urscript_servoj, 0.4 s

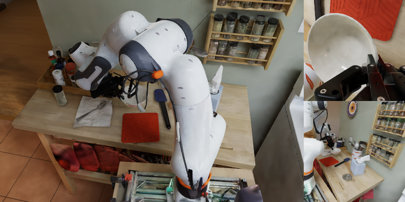R joints 63 17 -14 -118 -22 118 46, 398 331 117, 11 -45 -89, -23 85 -47, 7. Camera -449 115 964, 70 5 -71, 8 -100 0
servoj([1.0910, 0.3044, -0.2450, -2.0645, -0.3773, 2.0580, 0.8024])
rq_move(235)

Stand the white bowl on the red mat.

servoj([1.1365, 0.1521, -0.2219, -2.2881, -0.3507, 2.0759, 1.0094])
rq_move(255)
